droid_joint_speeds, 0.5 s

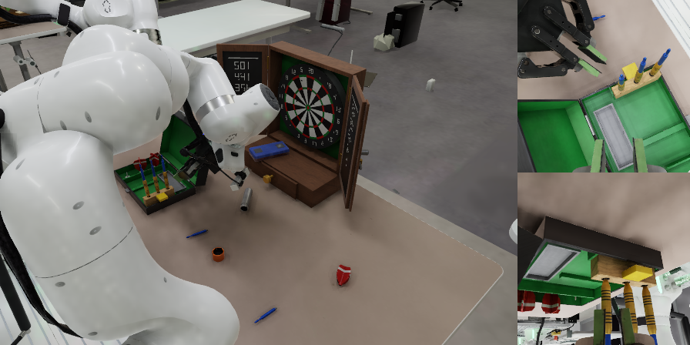R joints -76 -24 112 -120 72 108 59, 333 83 102, -38 57 -73, -84 -54 2, 10. L joints -40 -28 24 -139 -22 110 107, 351 201 215, -22 -48 -85, -91 42 0, 25. Camera -81 -697 720, 54 61 -58, 75 -66 0

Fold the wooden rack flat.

[0.61, 0.28, -0.25, -0.52, 0.25, 0.79, 0.14, 1.00, 0.00, 0.00, 0.00, 0.00, 0.00, 0.00, 0.00, 0.71]
